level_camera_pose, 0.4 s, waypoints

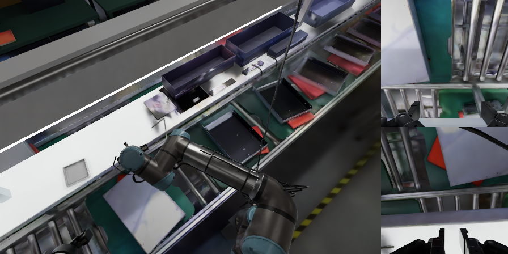R -263 857 380, -26 86 44, -85 1 -52, 25. L -422 839 28, -30 87 39, -80 0 -60, 88. Camera 1269, 0 86 52, 100 0 0
R434714345474586544415501448025 L394710257470587539420500440088

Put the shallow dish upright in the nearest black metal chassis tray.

R393717337474586544415502447024
